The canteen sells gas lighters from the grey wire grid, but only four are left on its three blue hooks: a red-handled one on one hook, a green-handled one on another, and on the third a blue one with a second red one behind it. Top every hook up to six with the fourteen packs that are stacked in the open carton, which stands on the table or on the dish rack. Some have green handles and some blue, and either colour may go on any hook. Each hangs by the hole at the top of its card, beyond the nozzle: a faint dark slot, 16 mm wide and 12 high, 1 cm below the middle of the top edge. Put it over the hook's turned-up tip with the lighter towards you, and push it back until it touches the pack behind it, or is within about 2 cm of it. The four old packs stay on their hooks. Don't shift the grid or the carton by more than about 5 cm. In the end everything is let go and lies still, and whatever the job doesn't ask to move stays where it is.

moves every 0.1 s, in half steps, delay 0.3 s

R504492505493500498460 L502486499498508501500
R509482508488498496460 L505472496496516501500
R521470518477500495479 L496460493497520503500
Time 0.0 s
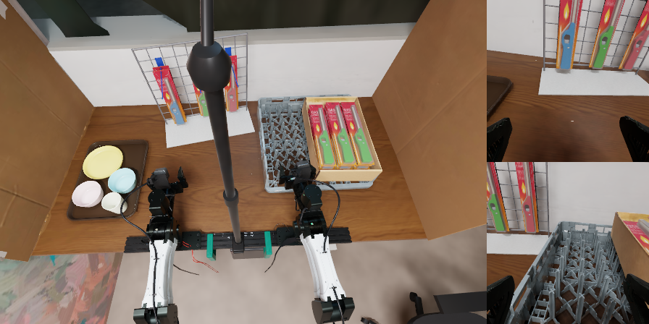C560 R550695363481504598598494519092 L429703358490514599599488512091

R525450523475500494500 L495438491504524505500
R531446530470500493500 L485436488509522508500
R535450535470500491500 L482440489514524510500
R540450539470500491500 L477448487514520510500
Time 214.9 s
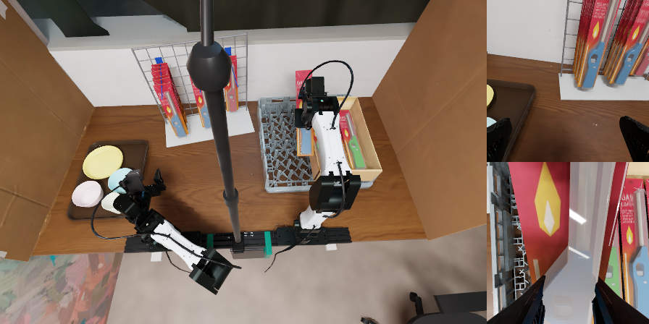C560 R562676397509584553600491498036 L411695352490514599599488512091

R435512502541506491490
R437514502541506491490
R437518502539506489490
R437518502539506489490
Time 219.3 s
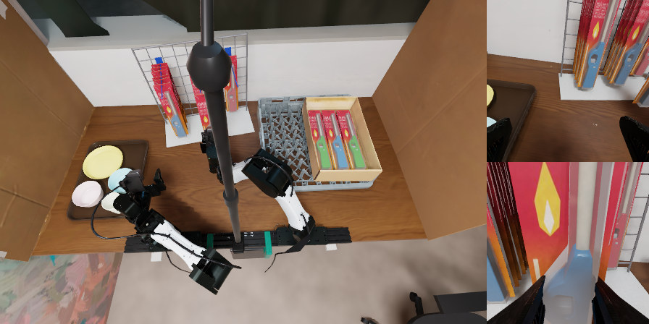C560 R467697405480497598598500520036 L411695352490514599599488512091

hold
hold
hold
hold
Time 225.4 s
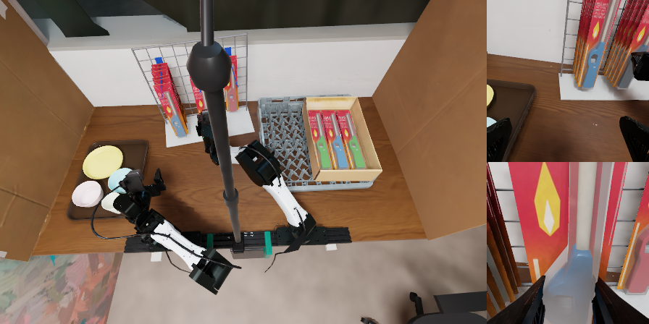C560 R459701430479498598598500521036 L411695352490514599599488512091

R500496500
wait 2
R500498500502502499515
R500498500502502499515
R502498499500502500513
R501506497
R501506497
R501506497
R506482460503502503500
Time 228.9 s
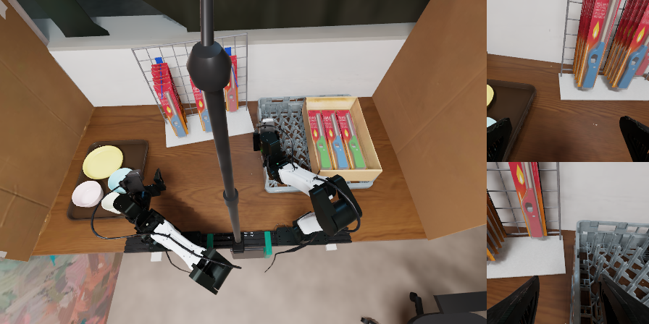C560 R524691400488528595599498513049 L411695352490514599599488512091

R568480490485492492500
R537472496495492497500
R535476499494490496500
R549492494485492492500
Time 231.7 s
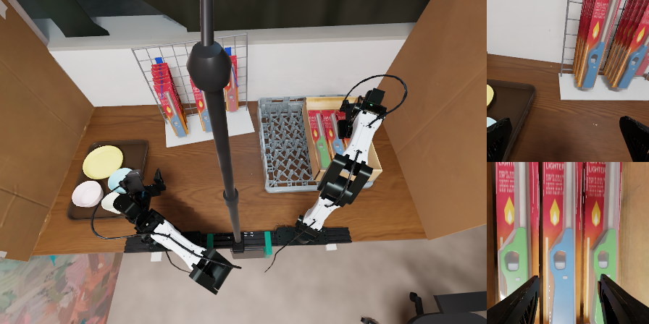C560 R607689392510592539599488502049 L411695352490514599599488512091

R544514498482500497500
R535516499484500501500
R534516499485500501500
R529520499486500503500
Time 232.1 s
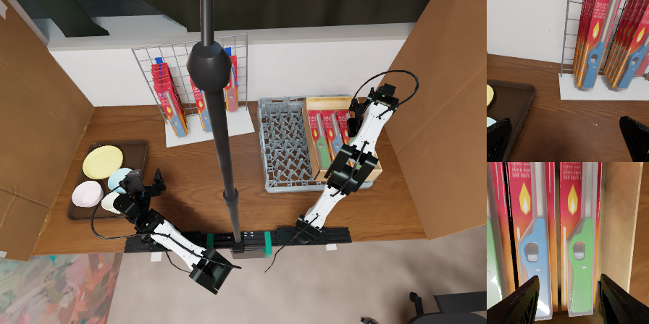C560 R616690391512596526599488501049 L411695352490514599599488512091

R525518498488500502500
R521516499490500501500
R518518498489500504500
R518520496487500506500
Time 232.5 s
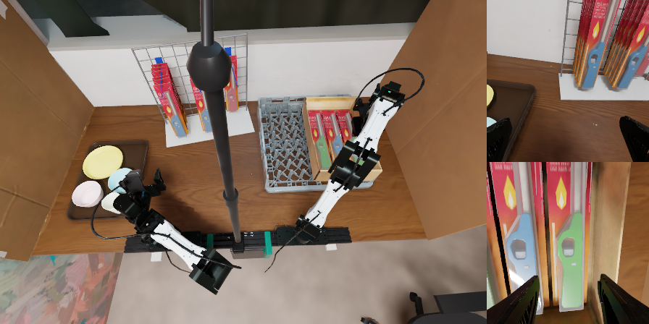C560 R621691391511597520599489500049 L411695352490514599599488512091

R518522496489500506500
R512522498491500505500
R508518499492498503500
R504514501494498502500
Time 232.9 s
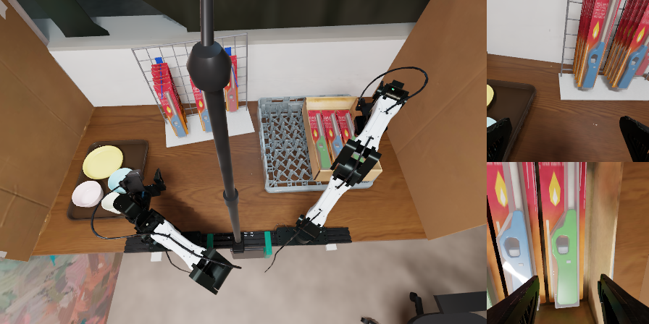C560 R623691391510598516600490499049 L411695352490514599599488512091

R504516499
R502518499495498504500
R501518497495498504500
R502516499
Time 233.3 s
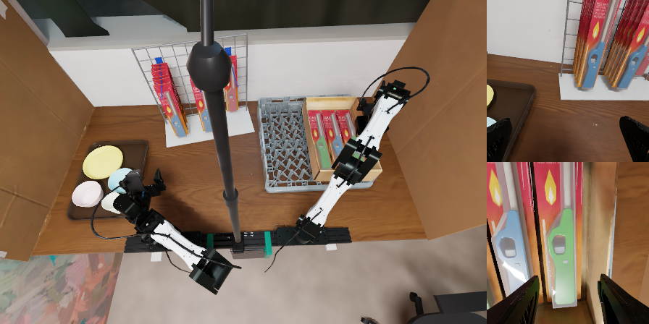C560 R624691391509598515600491499049 L411695352490514599599488512091

R501508497
R501504497
hold
hold
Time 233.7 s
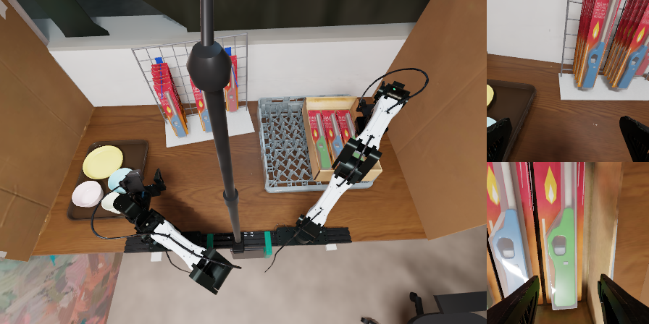C560 R624693391508599513600492499049 L411695352490514599599488512091

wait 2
R496520508493500504500
R494540513488500508500
R486560521485500511500
R478566524485500511500
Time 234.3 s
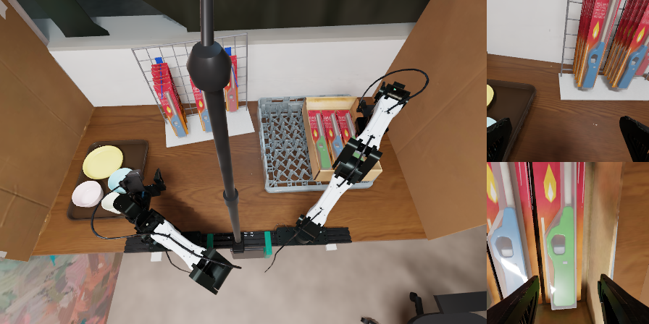C560 R624693390508599512600492500049 L411695352490514599599488512091

R488554515488500508500
R501542502491502505500
R508520497495504504500
R501510497
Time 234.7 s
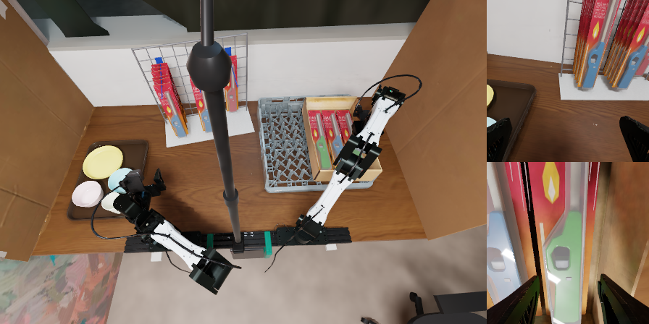C560 R624704392501600503600499501049 L411695352490514599599488512091

R502506499
hold
hold
hold
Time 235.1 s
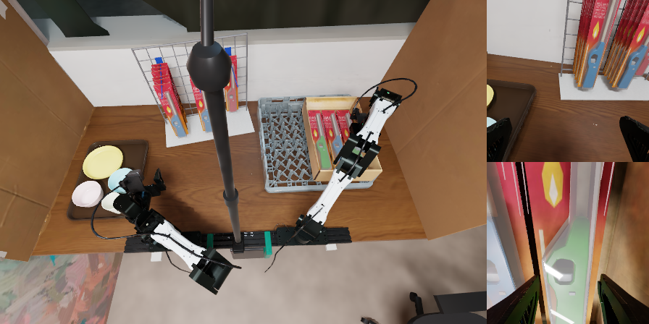C560 R624708392499600500600501501049 L411695352490514599599488512091

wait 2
R497492499505502496500
R496484495508502493500
R493490492506500494500
R493490492507500496500
R496490495507500496500
R494492494
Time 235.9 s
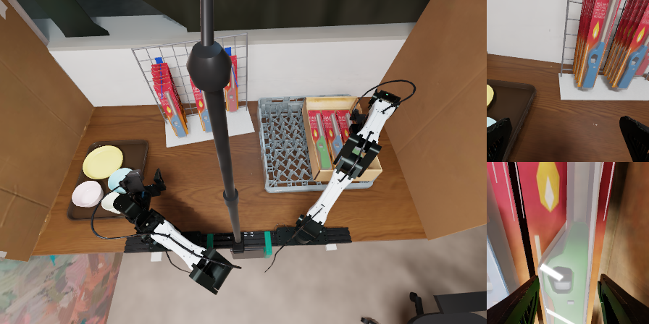C560 R624710392500600501600500501049 L411695352490514599599488512091

R496504495498500501500
R497516497493500504500
R497514499495500504493
R501512502496500501493
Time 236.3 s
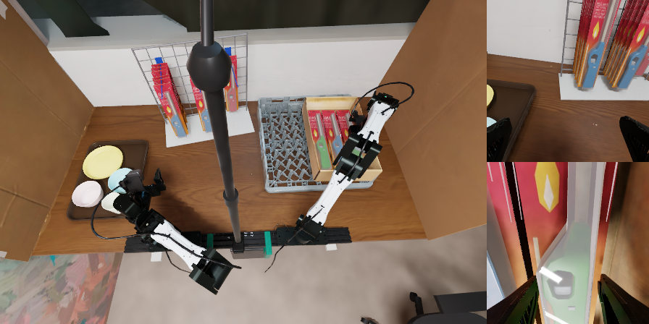C560 R624711392500600502600499501049 L411695352490514599599488512091

R501506502
hold
hold
hold
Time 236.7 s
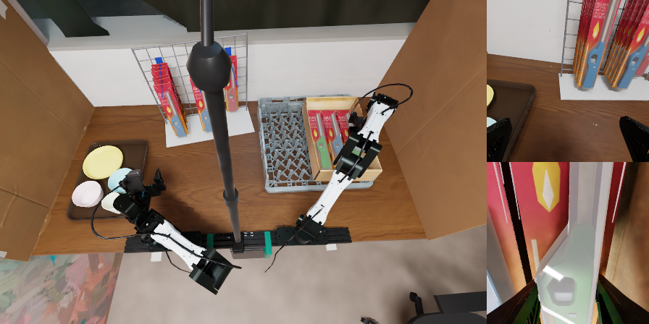C560 R624713392499600500600501501043 L411695352490514599599488512091

R499500503500500500460
R499500503500500500460
R499500503500500500465
R499500503500500500465
R501500502500500500465
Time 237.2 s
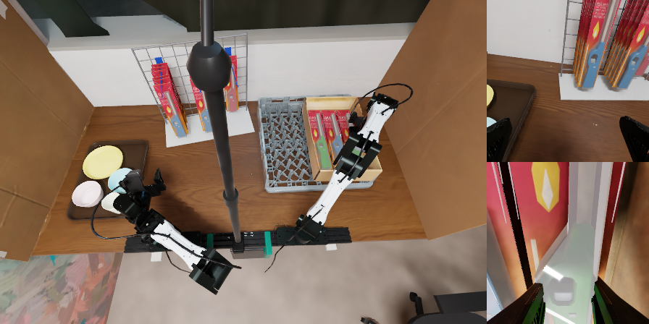C560 R624713392499600500600501501036 L411695352490514599599488512091

R501480502
R501462502502500499490
R501430502514500491490
R500406500524500484490
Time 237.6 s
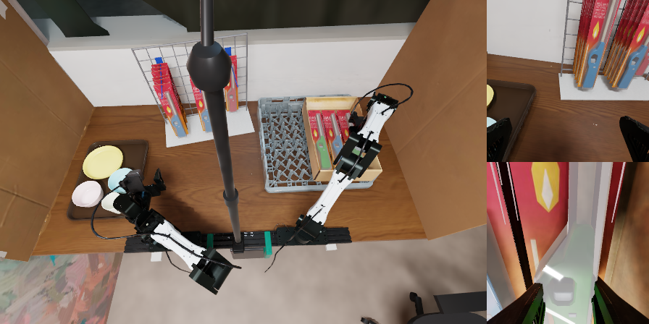C560 R624713392499600499600501500036 L411695352490514599599488512091

R494392494524500484490
R491378490524500484490
R493404492521500487490
R497430497519500487490
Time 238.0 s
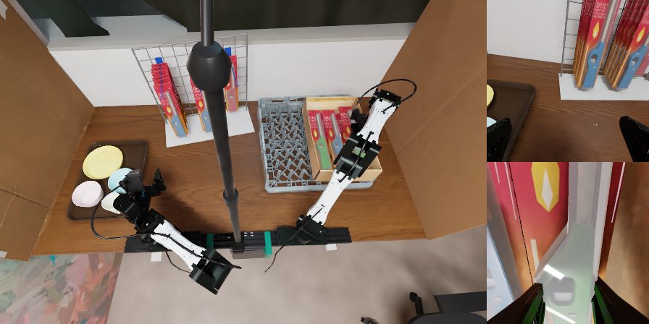C560 R624706392501600503600499500036 L411695352490514599599488512091

R496434495519500487490
R494430494521500487490
R477418495520502489490
R463408497518504490490
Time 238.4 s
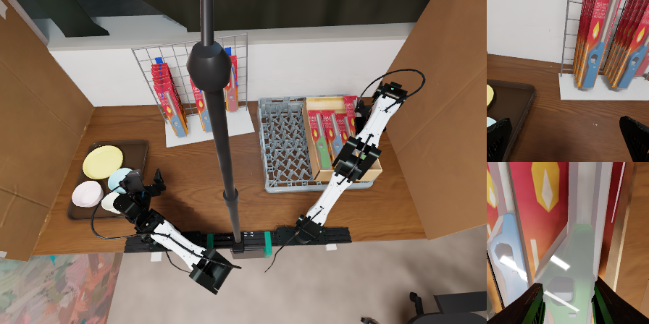C560 R624695392508599512600492500036 L411695352490514599599488512091

R444416502518510490490
R423418511521512487490
R426432506520514489490
R423448498515514493490
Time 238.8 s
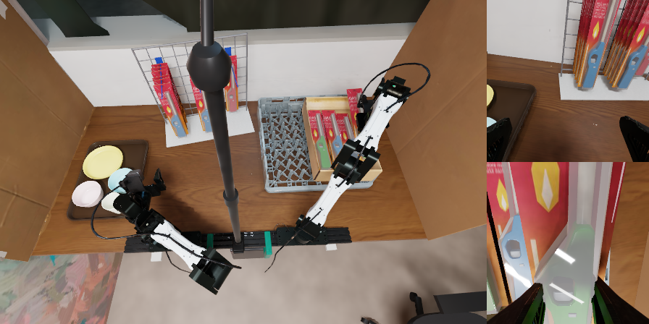C560 R622687392512598517599488497036 L411695352490514599599488512091

R425462495511516494490
R417466498511516494490
R440468497511512496490
R441466494511514496490
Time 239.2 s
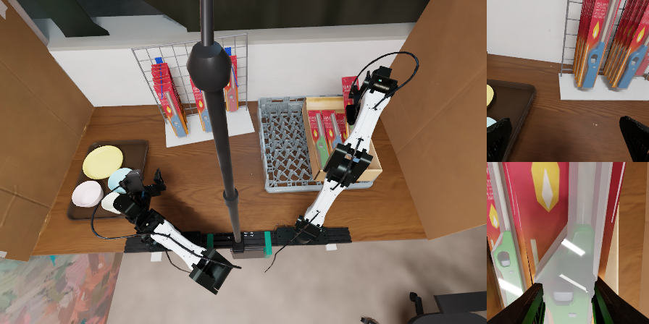C560 R610678395518595525598484492036 L411695352490514599599488512091

R435468494511514496490
R418468495513514494490
R435470494511510496490
R440470490513512496490
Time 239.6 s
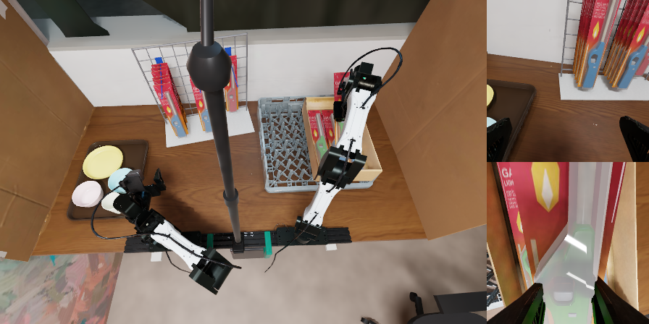C560 R599675397520594527598483487036 L411695352490514599599488512091

R436474490513512496490
R423474490515512495490
R440474490513510496490
R445476487515512495490
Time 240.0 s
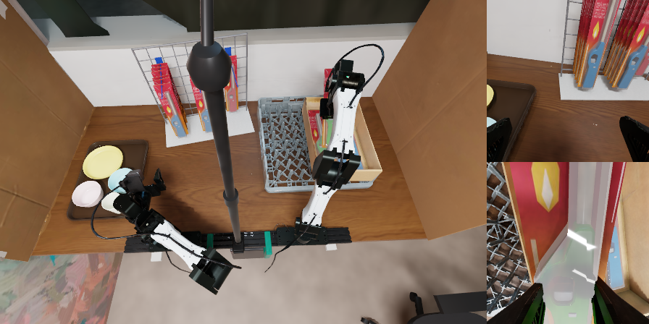C560 R587673398522593529597482484036 L411695352490514599599488512091

R441480486517512494490
R423480485522510495490
R444480485518510496490
R449484481520510496490
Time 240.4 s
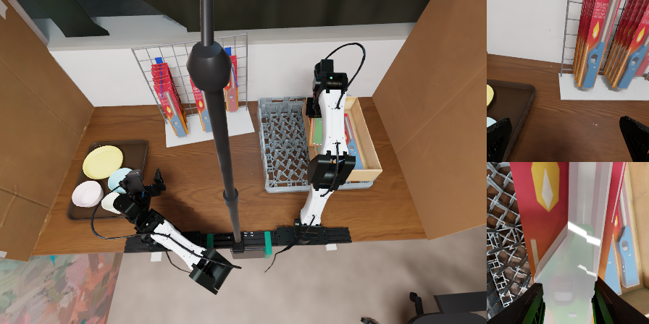C560 R575672399524591533596481480036 L411695352490514599599488512091

R446488482523510494490
R428490480525508494490
R453486480520508496490
R457488478522508497490
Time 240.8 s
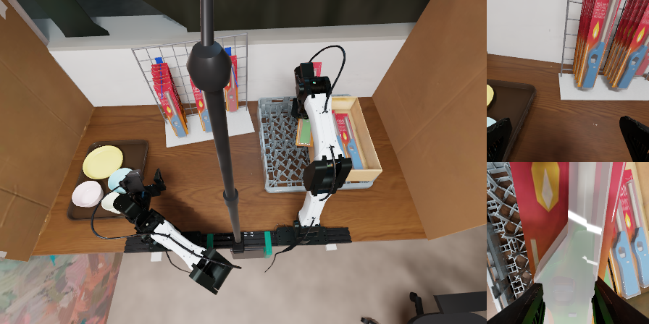C560 R563671400526588541596482477036 L411695352490514599599488512091

R451494480528508495490
R433496476532504496490
R456492477524506496490
R465496476526506496490
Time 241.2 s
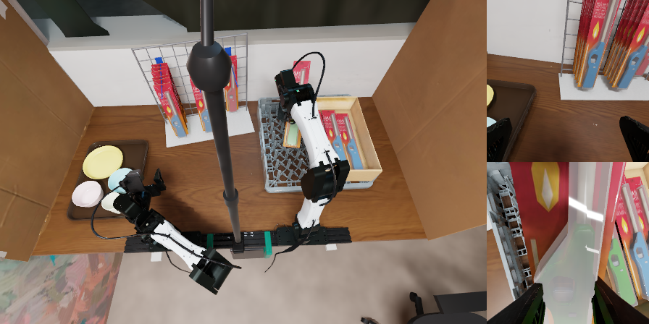C560 R551672399527583549595483476036 L411695352490514599599488512091

R457498478532504496490
R442502473536500494490
R440506471537498496490
R444508472539498496490
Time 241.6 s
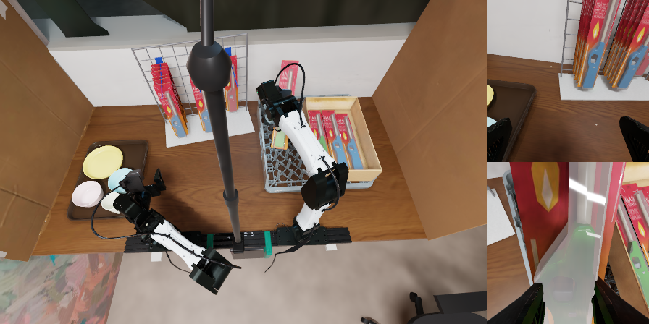C560 R539674398527575560596486475036 L411695352490514599599488512091

R457506472534500495490
R459508471534498493490
R456510475535494492490
R465510476531494492490
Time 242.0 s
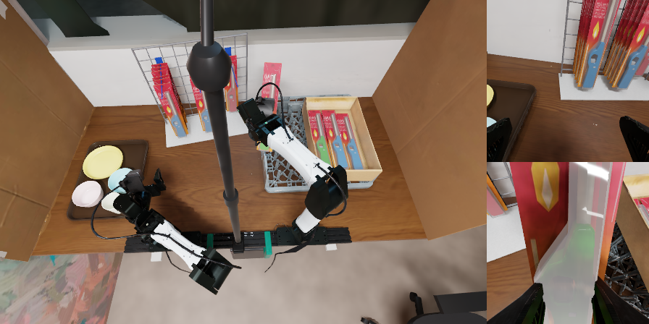C560 R524677396522563574597491479036 L411695352490514599599488512091

R468520479525494487490
R467528484525492485490
R461538483522490482490
R455548485519488481490
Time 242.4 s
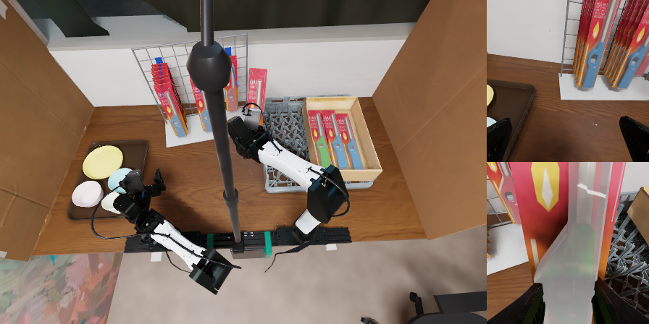C560 R513681394517549585598495483036 L411695352490514599599488512091

R448552488522486482490
R470540487515490480490
R470540487512488479490
R458536495518486484490
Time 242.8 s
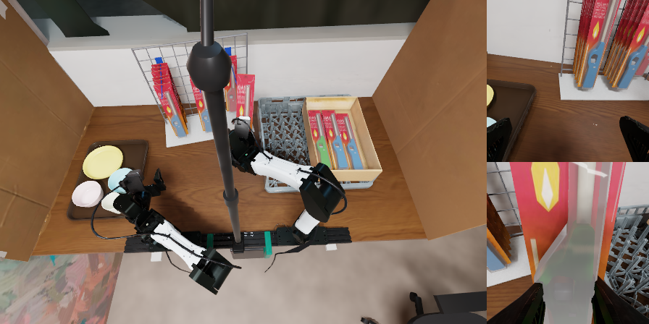C560 R502685394510535593599500490036 L411695352490514599599488512091

R468534492511488484490
R466550499510486480490
R457544510515484487490
R466540505510486486490
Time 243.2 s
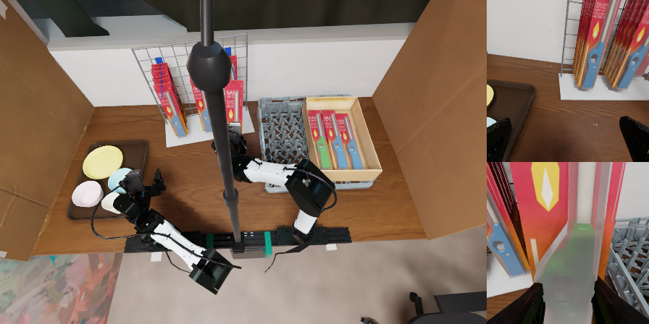C560 R492689395503524597600501497036 L411695352490514599599488512091

R456540506510482484490
R441518511516478492490
R434514516519478494490
R422516507516476492490
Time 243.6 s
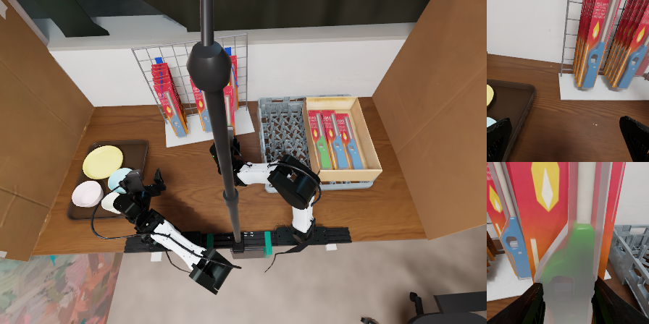C560 R485694398497515599600501503036 L411695352490514599599488512091

R418506500516474497490
R420500493514474497490
R430498492512476498490
R443494494512480498490
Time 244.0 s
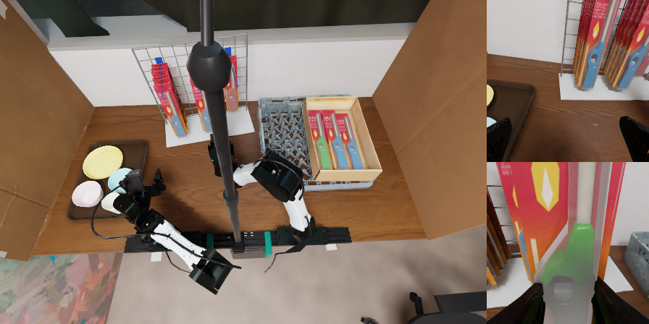C560 R477699401489505599599501511036 L411695352490514599599488512091

R461494502508488499490
R475496508506494500490
R485494511506496500490
R490492514506498500490
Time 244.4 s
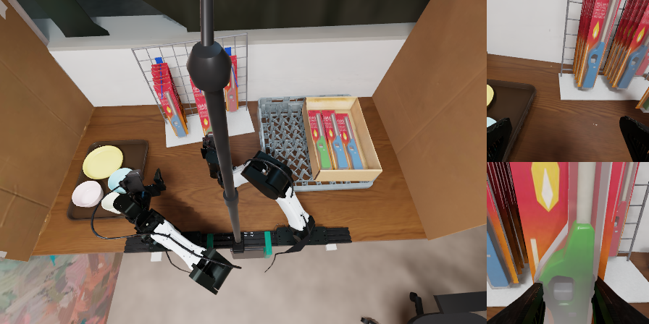C560 R467701401480501598598500520036 L411695352490514599599488512091

R492492515
R495490516
R499490517505500503490
R501488515
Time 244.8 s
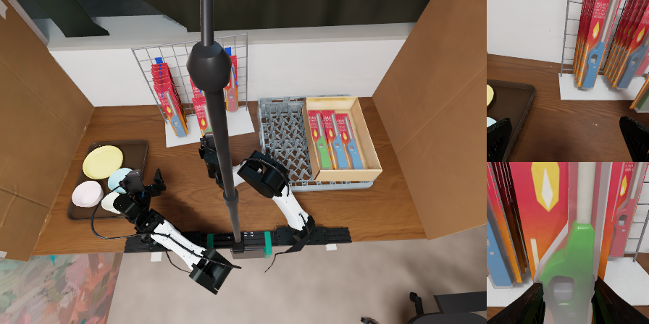C560 R465703402479500598598500521036 L411695352490514599599488512091

R499486509
R497484505
R497482505
R499482504
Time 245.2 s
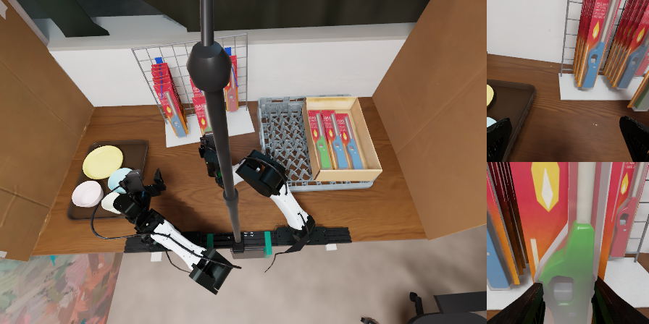C560 R465704404480500598598500520036 L411695352490514599599488512091

R499486504
R499490503
R498492501
R497494499
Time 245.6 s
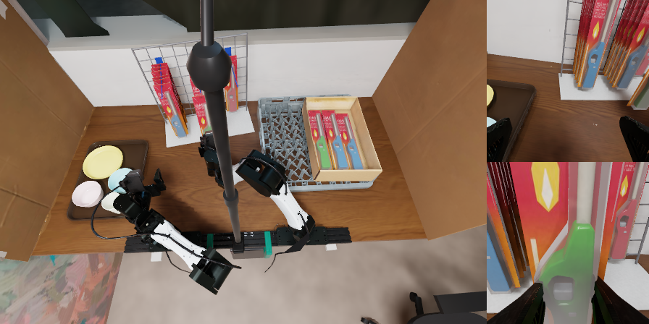C560 R464703405480499598598501520036 L411695352490514599599488512091

R499494498
R500496500
R500496500
R500496500
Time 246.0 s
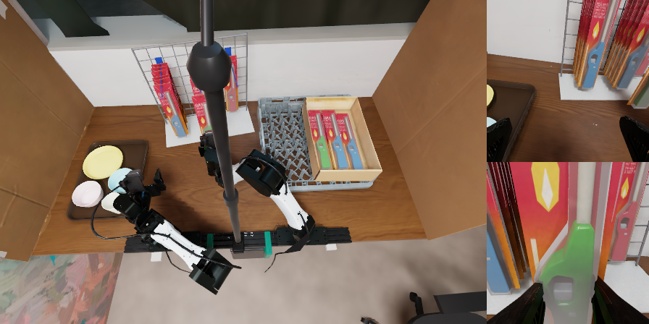C560 R464703405479498598598500521036 L411695352490514599599488512091

hold
R500496500
R500496500
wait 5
R500498506
R499498511
R499500517
R502504518
R502508518
R501514515
R499516509
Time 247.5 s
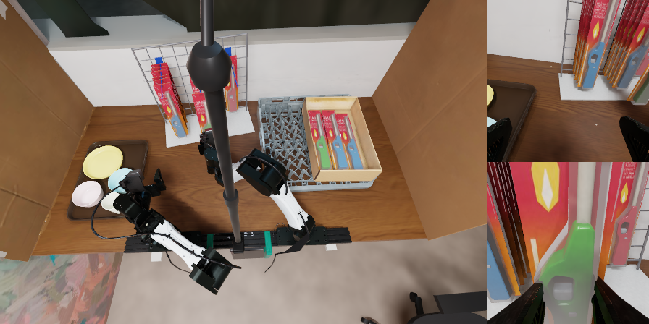C560 R464701407479496598598502521036 L411695352490514599599488512091

R499518503
R498520501496500495490
R498520501496500495490
R499518503
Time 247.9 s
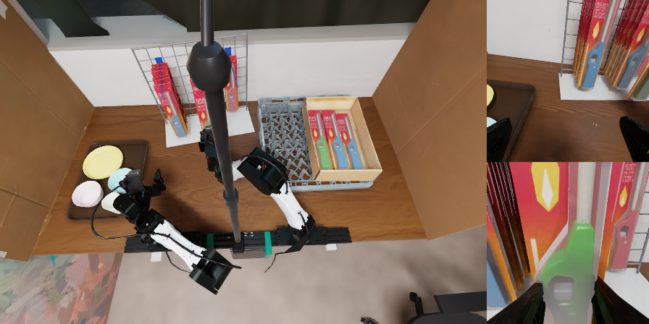C560 R465699409480496598598502521036 L411695352490514599599488512091

R500516500
R500514500
R500508500
R500504500
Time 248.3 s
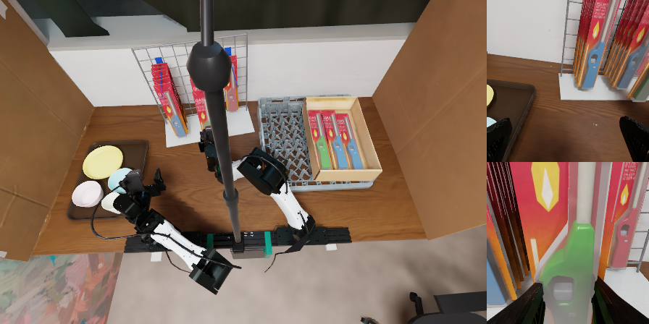C560 R464700409479497598598501521036 L411695352490514599599488512091

hold
hold
hold
R499504504
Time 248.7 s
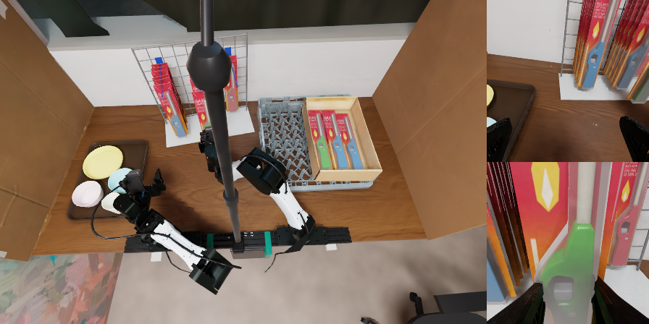C560 R464702409479498598598500521036 L411695352490514599599488512091

R497506509
R494504515
R495500516
R495498516
R495500516
R495502516
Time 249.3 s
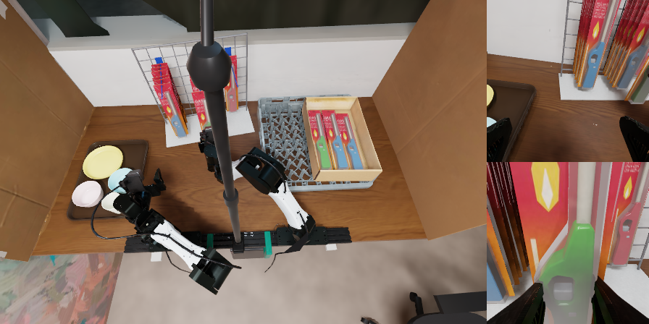C560 R464703410479498598598500521036 L411695352490514599599488512091

R497502516
R496500514
R496500514
R495500516
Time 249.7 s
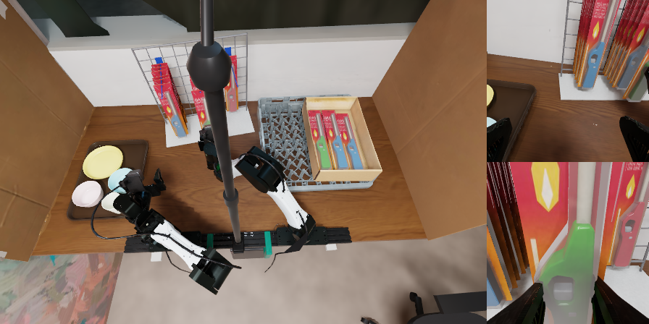C560 R463704413480498598598500520036 L411695352490514599599488512091

R494500519
R492498526
R492496528
R494496525
